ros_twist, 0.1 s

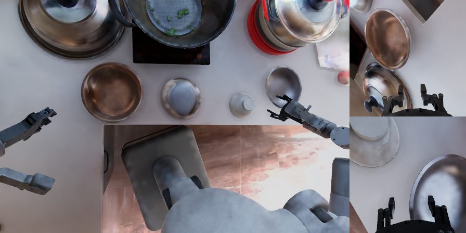R 216 -471 35, 53 14 -84, 67 -67 31, 60. L 430 301 173, 25 -52 -82, -34 74 -58, 31. Camera 356 82 766, -6 -18 -98, -32 -93 19

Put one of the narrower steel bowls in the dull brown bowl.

right_twist: {linear: {x: 0.000, y: 0.000, z: 0.000}, angular: {x: 0.00, y: 0.00, z: 0.00}}
right_gripper: {position: 0.017}
left_twist: {linear: {x: 0.000, y: 0.000, z: 0.000}, angular: {x: 0.00, y: 0.00, z: 0.00}}
left_gripper: {position: 0.032}
